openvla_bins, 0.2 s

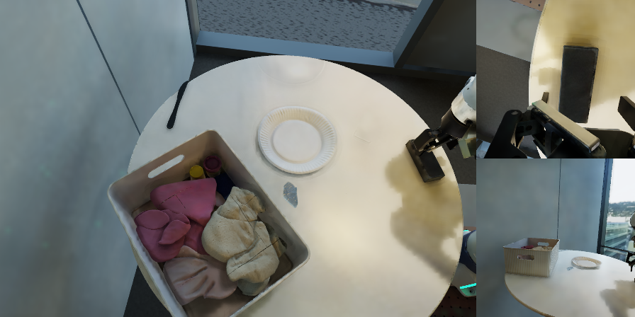R 520 -22 914, 0 49 87, -98 19 -10, 88. Camera 865, 0 -47 -88

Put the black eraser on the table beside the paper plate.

128 128 128 127 128 128 255
